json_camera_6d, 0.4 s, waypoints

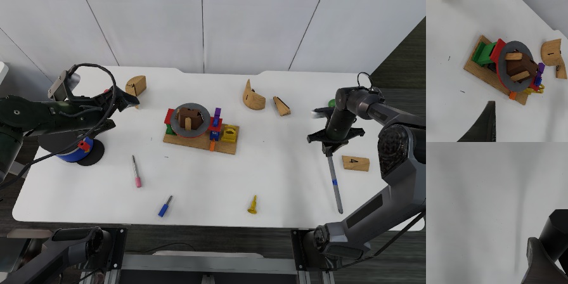R 393 23 730, 14 62 77, 99 -13 -8, 20. L -228 -73 532, 39 -18 90, 76 -50 -42, 95. Camera 765, 2 -44 -90
{"right": {"position": [0.393, 0.023, 0.730], "rotation": [-0.051, -0.773, 0.633, 0.989, -0.128, -0.077], "gripper": 0.020}, "left": {"position": [-0.228, -0.073, 0.532], "rotation": [-0.527, -0.848, 0.057, 0.756, -0.498, -0.424], "gripper": 0.095}}

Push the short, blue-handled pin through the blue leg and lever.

{"right": {"position": [0.391, 0.026, 0.726], "rotation": [-0.008, -0.774, 0.633, 0.992, -0.088, -0.095], "gripper": 0.000}, "left": {"position": [-0.228, -0.073, 0.532], "rotation": [-0.526, -0.849, 0.057, 0.758, -0.497, -0.422], "gripper": 0.095}}
